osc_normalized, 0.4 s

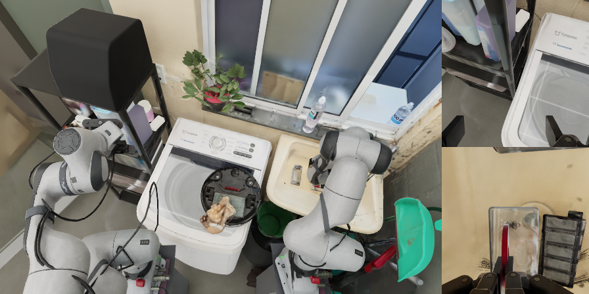R 425 -597 64, -11 -18 -98, 94 -33 -4, 6. L 350 389 593, 47 1 -88, 0 -100 -1, 88. Camera -171 9 1438, 53 -1 -85, -1 -100 1

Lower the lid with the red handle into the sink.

[-0.001, 0.004, 0.002, 0.000, 0.000, 0.000, 1.00, 0.000, 0.000, 0.000, 0.000, 0.000, 0.000, -0.99]
